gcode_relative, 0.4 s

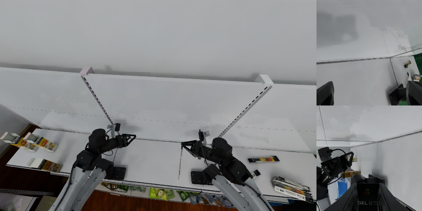R 118 -139 248, 43 83 -36, -2 -39 -92, 24. L 160 166 220, 55 -74 -39, -25 -59 77, 77. Camera -121 -12 882, 62 3 -78, 5 -100 0

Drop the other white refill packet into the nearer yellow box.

T1 G91 G1 X-14.4 Y47.6 Z27.8 A6.0 B-11.0 C9.8 S20.5
T2 G91 G1 X-23.7 Y-48.4 Z16.5 A-7.8 B-0.8 C-14.5 S77.5
